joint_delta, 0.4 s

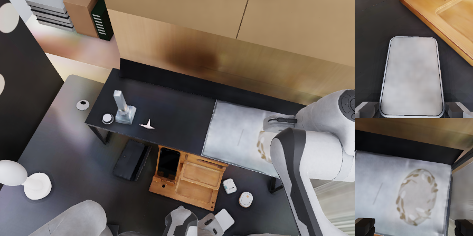R joints -1 -52 1 -152 0 114 45, 330 -313 433, 23 -1 -97, -2 -100 0, 78. L joints -140 33 44 -149 -15 155 -77, 67 -49 20, 31 27 -91, 64 -77 -1, 62. Camera 8 6 1133, 43 2 -90, 8 -100 1

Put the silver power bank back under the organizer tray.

R500500500500500500500501 L474483530493511486498493
